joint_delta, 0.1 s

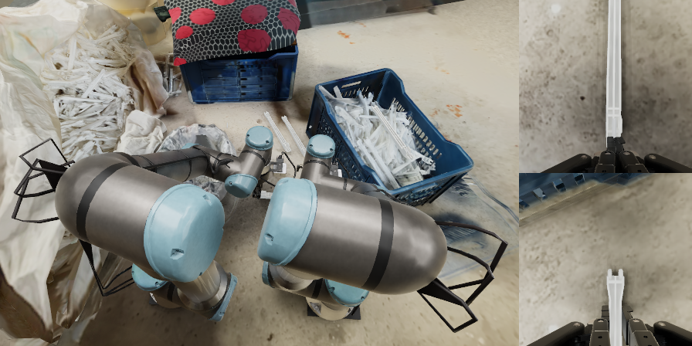R joints 78 -96 148 -142 -91 -101, 320 -177 23, 0 -2 -100, -100 0 0, 16. L joints -107 -92 -135 -43 92 -107, 323 6 40, -1 3 -100, -100 1 1, 3. Camera -156 -32 953, 52 3 -85, 7 -100 0

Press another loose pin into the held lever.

R500500500500500500484 L500496498506500500497
